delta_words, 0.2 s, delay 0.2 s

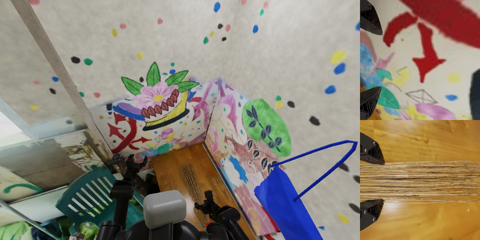R 194 1314 355, -28 83 48, 94 14 31, 60. L -292 1098 649, 11 26 96, 99 1 -12, 92. Camera 1340, 2 72 69, 100 -3 0

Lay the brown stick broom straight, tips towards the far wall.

R left 1 down 5 away 1 tipaway 0 close 42
